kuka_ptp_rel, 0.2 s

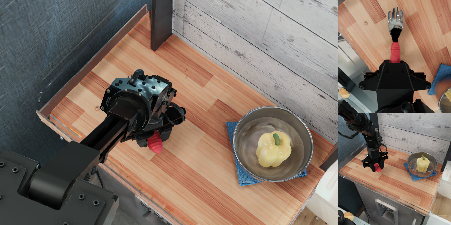R joints 17 10 34 5 44 -46, 262 83 42, 0 2 -100, 86 -51 -1, 22. Camera 72 -102 771, 30 24 -92, 62 -78 0

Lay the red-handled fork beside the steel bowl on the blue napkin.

PTP_REL {A1 -2.37, A2 1.57, A3 -2.39, A4 -0.60, A5 -0.07, A6 14.86}
GRIP(0.0)
